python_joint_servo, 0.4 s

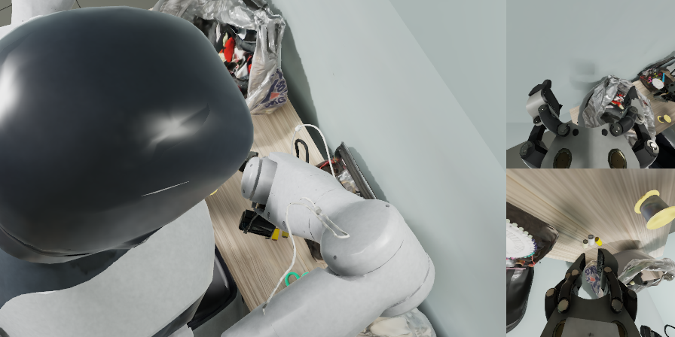R joints 22 -97 -54 -104 -124 -19 -1, 274 74 58, 8 35 -93, -75 64 17, 21. L joints 96 -73 -147 -118 15 -50 -72, 353 438 329, 88 -38 -30, -39 -92 1, 121. Camera 122 -185 1204, 12 22 -97, 88 -47 0
right.servo_j([0.379, -1.696, -0.944, -1.816, -2.173, -0.333, -0.023])
right.gripper.move(0.021)
left.servo_j([1.683, -1.282, -2.562, -2.062, 0.263, -0.877, -1.256])
left.gripper.move(0.121)

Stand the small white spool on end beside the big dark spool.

right.servo_j([0.338, -1.710, -0.959, -1.784, -2.181, -0.333, -0.007])
right.gripper.move(0.020)
